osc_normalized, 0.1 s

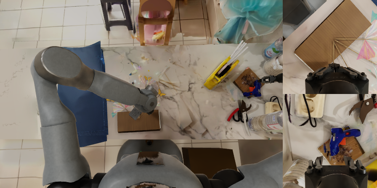R 463 -644 90, 21 1 -98, -3 100 1, 59. L 306 19 66, 2 0 -100, 65 76 1, 2. Camera 141 4 1055, 25 4 -97, 1 -100 -4

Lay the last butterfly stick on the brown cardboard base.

[0.000, 0.000, 0.000, 0.000, 0.000, 0.000, -0.17, -0.004, -0.001, -0.030, 0.000, 0.000, 0.000, 0.99]
